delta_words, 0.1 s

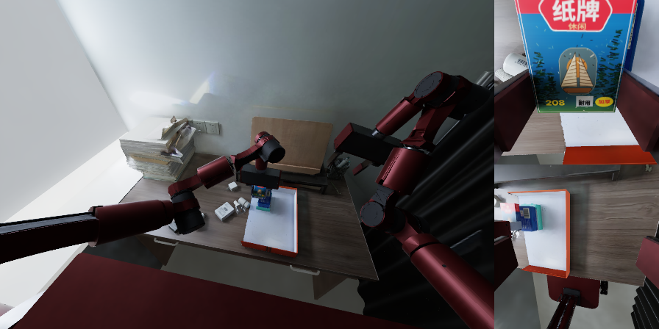R 331 394 427, -23 96 16, 95 26 -18, 92. L 54 607 478, 0 100 0, 97 0 -25, 55. Base. Head 10 42. Camera 704, 0 67 74, 100 0 0

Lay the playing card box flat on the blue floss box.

R tipaway 0 L right 24 up 2 near 15 ccw 4 close 11
